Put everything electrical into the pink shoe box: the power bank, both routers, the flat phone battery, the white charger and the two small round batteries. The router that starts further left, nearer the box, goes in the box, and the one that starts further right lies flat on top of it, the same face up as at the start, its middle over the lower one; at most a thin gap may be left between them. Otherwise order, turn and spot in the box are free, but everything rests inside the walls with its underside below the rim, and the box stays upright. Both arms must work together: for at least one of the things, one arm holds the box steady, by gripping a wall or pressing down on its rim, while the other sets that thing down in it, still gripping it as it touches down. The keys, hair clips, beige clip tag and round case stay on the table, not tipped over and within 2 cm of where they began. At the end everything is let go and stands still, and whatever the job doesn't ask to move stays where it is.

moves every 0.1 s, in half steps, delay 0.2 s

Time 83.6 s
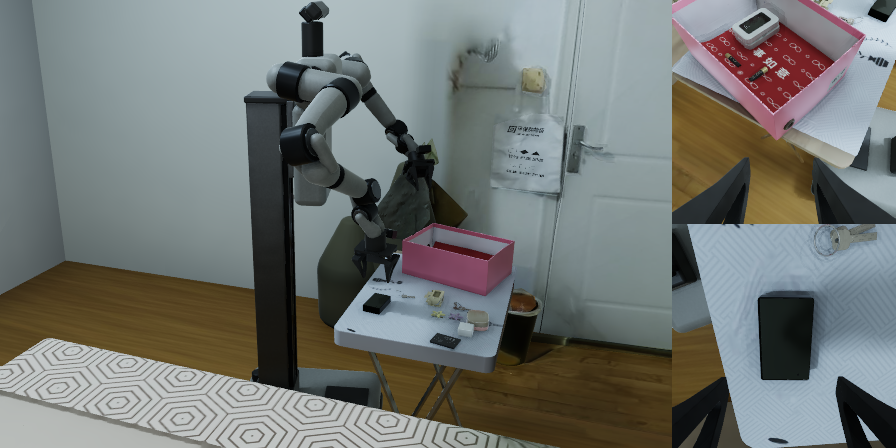C520 R522691657504599510590501456069e476585610 L570660772513562423401501484039e506565820

R502512504
R498514500
R498508502
R498504504
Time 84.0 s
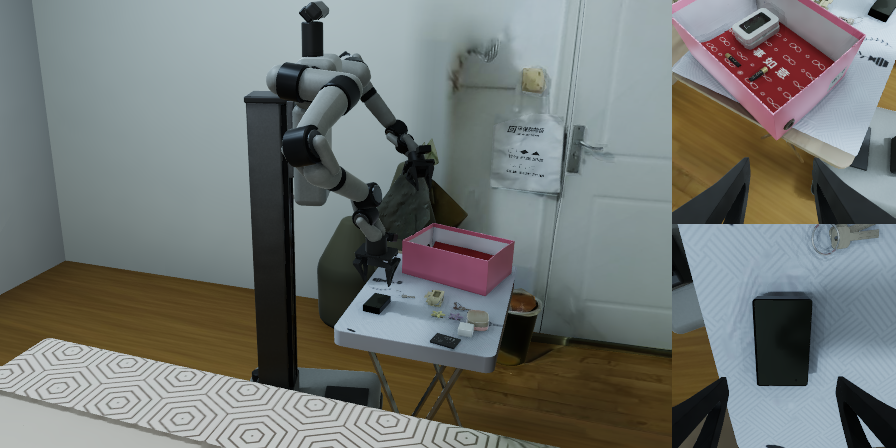C520 R523693657505599511590500456069e477585611 L570660772513562423401501484039e506565820

hold
Re508496501
Re508496501
hold
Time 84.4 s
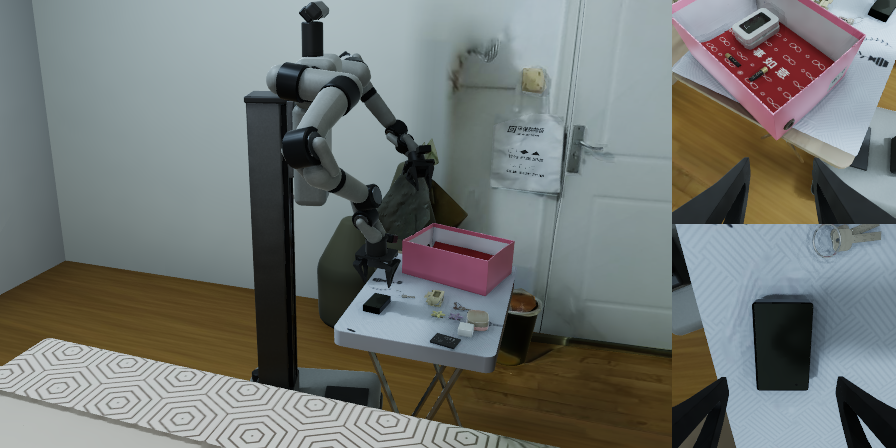C520 R523694657505599511590500456069e477586611 L570660772513562423401501484039e506565820

R502498502
hold
hold
hold
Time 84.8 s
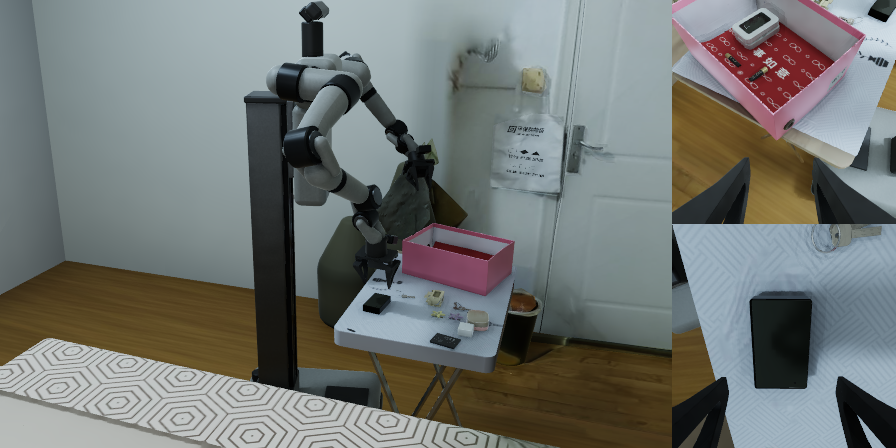C520 R524694657505599511590500456069e478586611 L570660772513562423401501484039e506565820

hold
hold
hold
hold
